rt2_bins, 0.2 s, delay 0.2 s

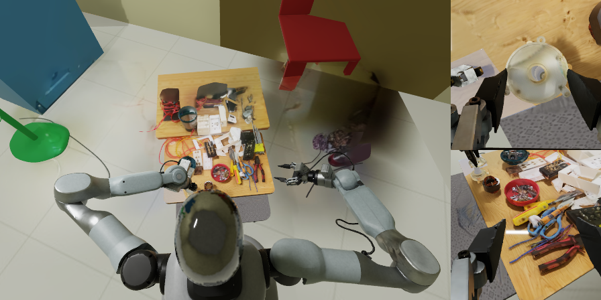R 393 -297 221, 37 81 -47, 91 -42 -1, 62. L 389 141 61, 16 -6 -99, -36 -93 0, 53. Camera -19 -21 1247, 47 -3 -88, -4 -100 1

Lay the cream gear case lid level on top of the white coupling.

0 128 128 128 128 128 128 83 124 126 127 128 129 121 120
